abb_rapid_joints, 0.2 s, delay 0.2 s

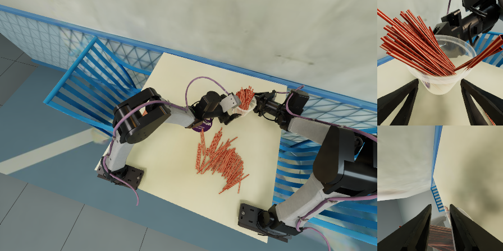R joints 3 121 67 21 -50 74, 494 -160 111, 50 79 -35, -35 -19 -92, 32. L joints -40 128 69 39 14 5, 417 -101 105, 54 -78 -32, -82 -57 1, 74. Camera 40 12 699, 36 11 -93, 29 -96 0
T_ROB_R: MoveAbsJ [2.7,121.5,66.8,20.9,-50.3,74.1], vmax, fine, tool0;
T_ROB_R: g_MoveTo 32.2;
T_ROB_L: MoveAbsJ [-40.5,127.8,69.1,39.4,14.2,4.6], vmax, fine, tool0;
T_ROB_L: g_MoveTo 74.2;

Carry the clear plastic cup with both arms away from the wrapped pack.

T_ROB_R: MoveAbsJ [-5.0,128.2,75.1,6.8,-59.6,63.9], vmax, fine, tool0;
T_ROB_R: g_MoveTo 31.8;
T_ROB_L: MoveAbsJ [-44.1,137.0,85.4,30.7,9.1,2.9], vmax, fine, tool0;
T_ROB_L: g_MoveTo 74.5;
